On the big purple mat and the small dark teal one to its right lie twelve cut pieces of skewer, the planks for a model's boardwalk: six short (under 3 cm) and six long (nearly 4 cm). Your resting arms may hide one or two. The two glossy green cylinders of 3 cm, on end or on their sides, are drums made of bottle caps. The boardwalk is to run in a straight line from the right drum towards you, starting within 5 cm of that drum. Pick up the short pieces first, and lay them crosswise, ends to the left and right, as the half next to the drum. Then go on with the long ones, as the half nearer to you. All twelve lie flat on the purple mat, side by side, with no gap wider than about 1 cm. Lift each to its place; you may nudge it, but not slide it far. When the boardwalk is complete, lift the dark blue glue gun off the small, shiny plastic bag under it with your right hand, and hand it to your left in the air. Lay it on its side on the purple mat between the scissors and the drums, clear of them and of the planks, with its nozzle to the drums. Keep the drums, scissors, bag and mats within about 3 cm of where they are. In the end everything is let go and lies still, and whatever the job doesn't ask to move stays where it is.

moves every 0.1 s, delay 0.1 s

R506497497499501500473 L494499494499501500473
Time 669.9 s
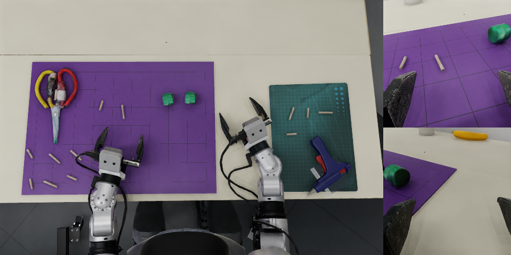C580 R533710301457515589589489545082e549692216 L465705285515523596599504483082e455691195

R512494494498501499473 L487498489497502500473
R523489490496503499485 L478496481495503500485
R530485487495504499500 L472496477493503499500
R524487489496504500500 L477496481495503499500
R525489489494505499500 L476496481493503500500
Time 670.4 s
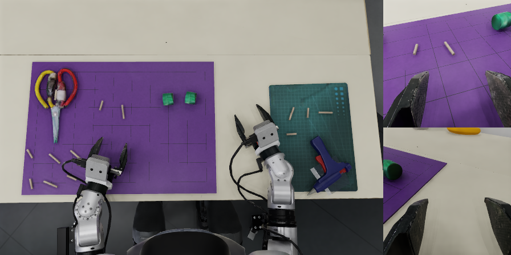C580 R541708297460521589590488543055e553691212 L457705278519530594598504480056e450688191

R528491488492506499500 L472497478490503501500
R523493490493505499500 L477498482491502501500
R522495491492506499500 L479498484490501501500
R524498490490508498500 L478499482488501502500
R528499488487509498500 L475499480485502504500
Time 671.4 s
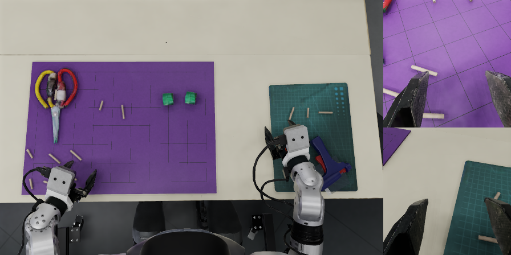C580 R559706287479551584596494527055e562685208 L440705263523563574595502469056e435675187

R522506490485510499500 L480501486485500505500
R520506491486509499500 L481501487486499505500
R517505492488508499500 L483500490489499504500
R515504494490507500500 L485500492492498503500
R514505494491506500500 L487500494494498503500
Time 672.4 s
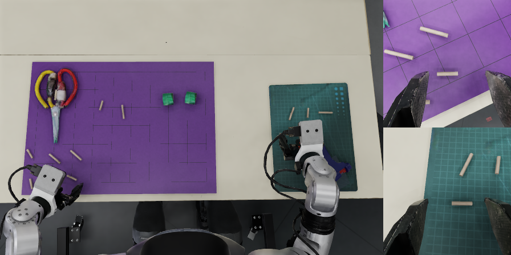C580 R569709282493574567599499512055e566682216 L433707256519583552593501464056e427666190

R507500498 L491498499499498502500
R505499500 L492497500
R505499500 L493497501
R505498500 L494497501
R504498500 L494497501
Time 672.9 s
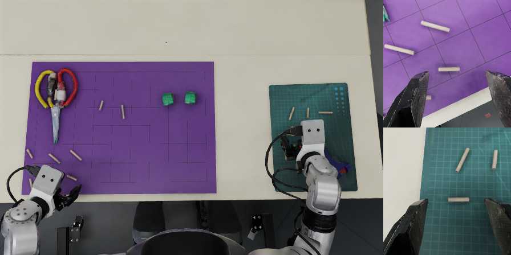C580 R570710281495576565600499510055e566682217 L432708256519584550593501464056e426665191

R503499500 L494498501
R502499500 L496499500
L497499500
hold
hold
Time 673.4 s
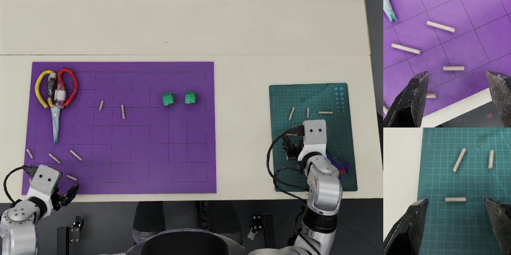C580 R571709281495576565600499509055e566682217 L430707256517584551594502466056e426665191

hold
hold
L501507501499500500483
L501514503500500500483
L502517503500501500491
L501517504
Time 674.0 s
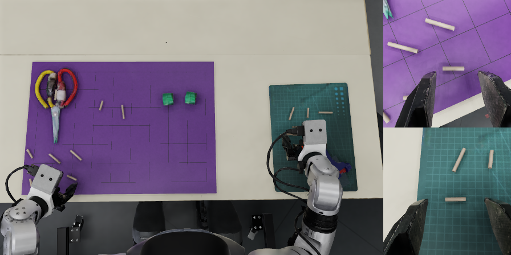C580 R571709281495576565600499508055e566682217 L430710256518585550594501466040e426665191

L502514503
L502512503
L502509502
Re505496497 L502507502
Re505495497 L502504501
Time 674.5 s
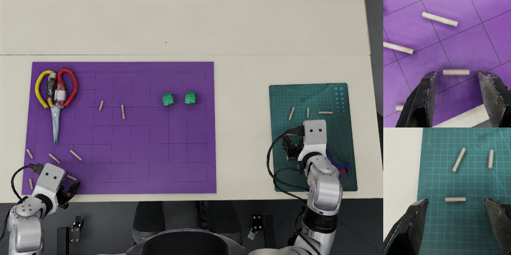C580 R571709281496576565600498508055e567682217 L431715257518585550594501465040e427668192

L502503501
R499503499 L502502501
R501502499 L502502500
R501501499 L502502500
L502502500
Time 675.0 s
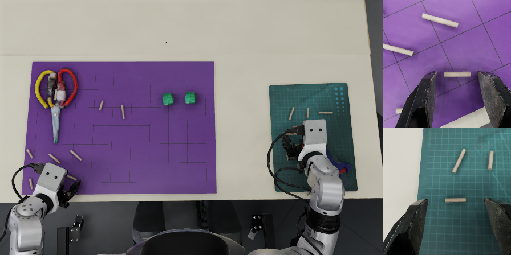C580 R571709281495576565600499509055e568681217 L431715257517584551594502465040e427668192

L502502499
L501502499
L501502499499500499474
L501502498499499499474
L500502498498499499485
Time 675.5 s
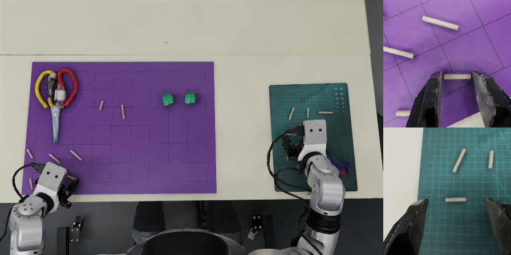C580 R571709281495576565600499509055e568681217 L431715258517584552594502465027e427668193

L500502498499499499489
L501502498499499499489
L500501498499500500489
R501501501500499500483 L501500498
R501503501500499500483 L501498498
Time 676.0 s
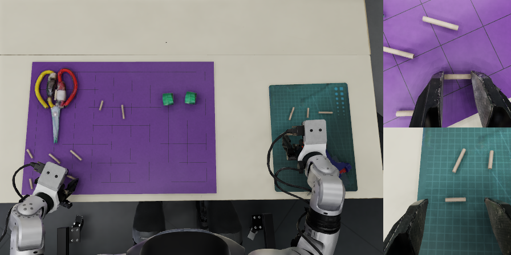C580 R571709281495576565600499509051e568681217 L431715258518584551594502465025e427668193

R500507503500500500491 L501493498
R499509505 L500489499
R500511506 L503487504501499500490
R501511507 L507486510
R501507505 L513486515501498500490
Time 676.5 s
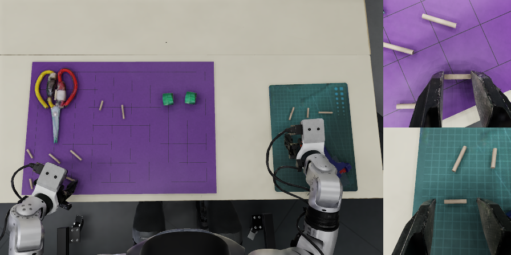C580 R571712282495576564600499509039e568681217 L431713257517585549594501466025e426668193

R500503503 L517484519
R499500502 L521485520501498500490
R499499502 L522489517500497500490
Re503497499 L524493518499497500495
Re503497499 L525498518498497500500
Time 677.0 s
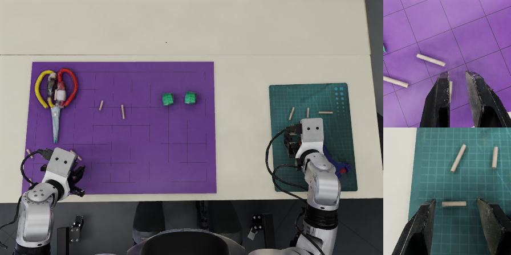C580 R572714283496576564600498508039e568681217 L440707267515584552596501471014e426672202

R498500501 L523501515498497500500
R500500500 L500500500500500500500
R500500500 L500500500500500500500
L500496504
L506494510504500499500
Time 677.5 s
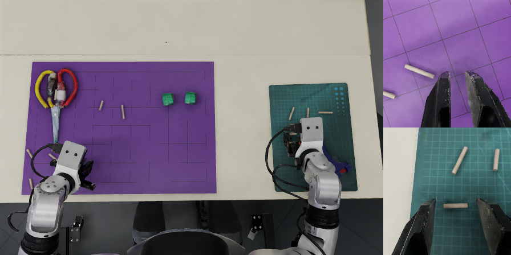C580 R571714283495576565600499509039e568680217 L443708270514585551596500474013e427676208

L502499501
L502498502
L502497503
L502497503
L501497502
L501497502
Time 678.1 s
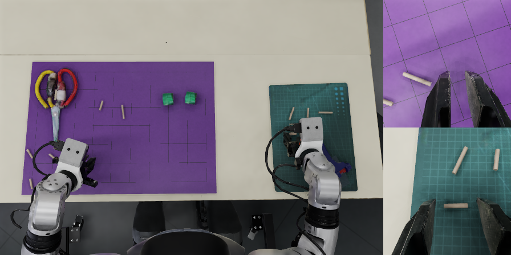C580 R571714283495576565600499509039e568680217 L444707270514585552596500474013e428677209

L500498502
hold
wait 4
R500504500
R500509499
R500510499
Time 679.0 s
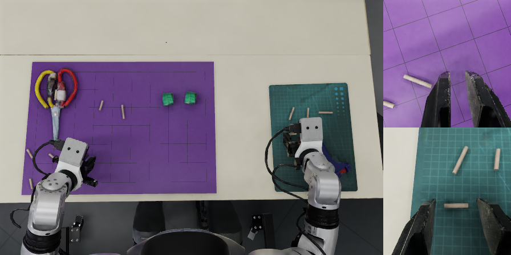C580 R571714283495576565600499509039e568680217 L445707271514584552596500473013e428677209

R500509500
R500505500
R500504500
R500502500 Le496495500
Le496495499
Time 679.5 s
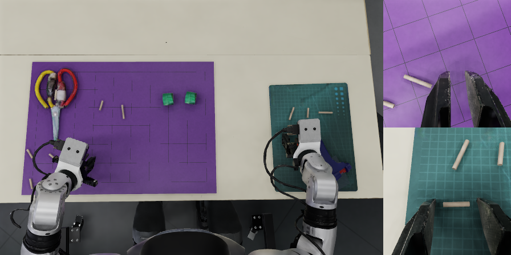C580 R571717283496576565600498509039e568681216 L444707271514584552596501473013e428677209

hold
hold
R500501500500500500474
R500501500500500501474
R500501499500500501486
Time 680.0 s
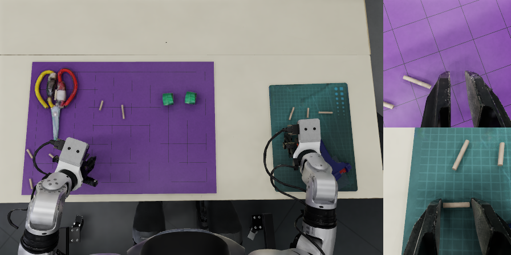C580 R571717283496576565600498509026e567681216 L445707271515584552596500473013e427676209

R500501499500500500488
R500501499500500500488
R500501499500500500488
R500499499 L499500498499501500513
R500497499 L498501497499501500513
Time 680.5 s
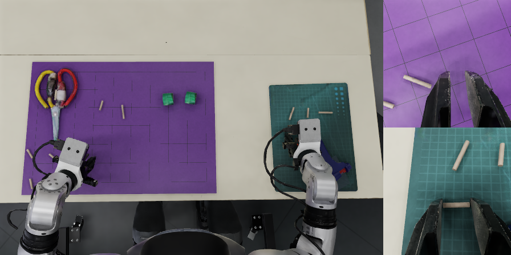C580 R571717284495575566600499509025e568681216 L444707271514584552596500473016e427675209

R500492499 L493502492497503501508
R500488500 L490503489496505502500
R496486504500500500490 L487503488496506502500
R493485507500500500490 L487502489497506502500e490476488
R487484510498500500490 L487503489497506502500e492478490
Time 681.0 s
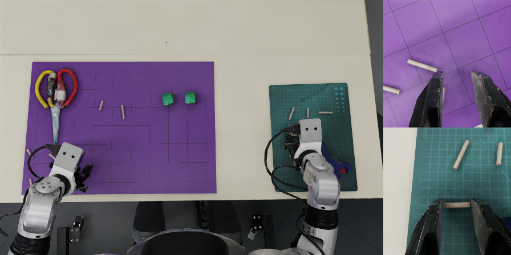C580 R571714283495577564600499509025e567681217 L440709266514588546595501468026e424669205

R483483511496500500490 L489504490497506501500
R484485510496500500490 L491507492498505501500
R487489506496500499490 L488510493498505503500
R490492504497500499490 L493508495499503502500
R490491506e501493512 L496504498
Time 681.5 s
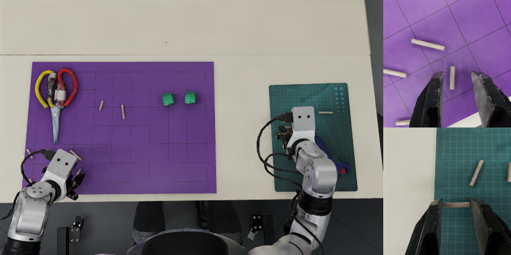C580 R564709287497581559600499507025e565681227 L435712261515590540591503460026e422662202

R489493506498499501490
R487494507
R486494508498499501490
R487494507498500500490
R483495508497499501490
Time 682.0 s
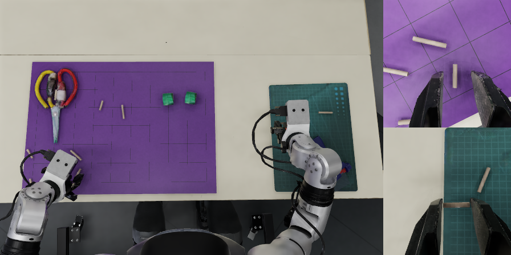C580 R561707289498582557600498507025e564679232 L435712261515590541591503459026e422662201

R483495508497499501490
R481495509497499501490
R480496509497500501490
R477496510496500501490
R476495510496500501490e496489516
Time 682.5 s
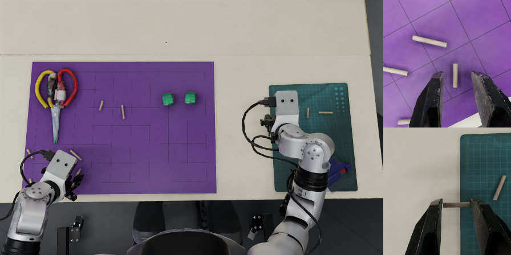C580 R555705292498585552600498506025e561677238 L435712261515590541591503460026e422662201

R469495512495500501490e496486518
R463495513495500500490
R466497511496500501490
R467498507497501501490
R465498507
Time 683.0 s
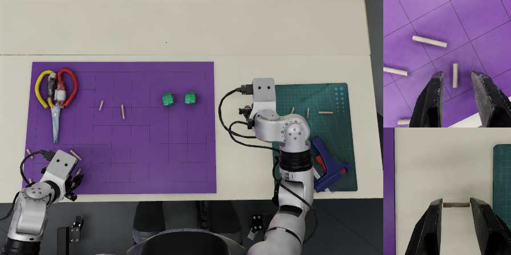C580 R542705297499589546600498505025e556674246 L435712261515590541591503460026e422662201

R457496508499501501490e479496515
R471495507e486495511
R471498503
R464500501502500501490
R458499501505500500490
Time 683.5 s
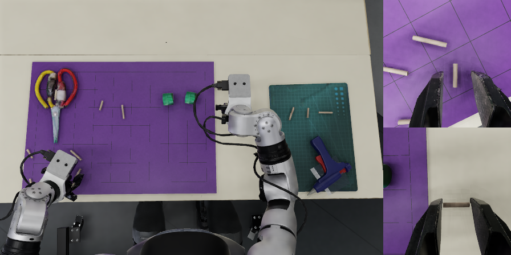C580 R528706298499590543600500504026e549674249 L435712261515590541591503460026e422662201

R472496504505501499490
R473499502506501499490
R474502500506501499490
R470503499507500500490
R479500500506500500490e484507496
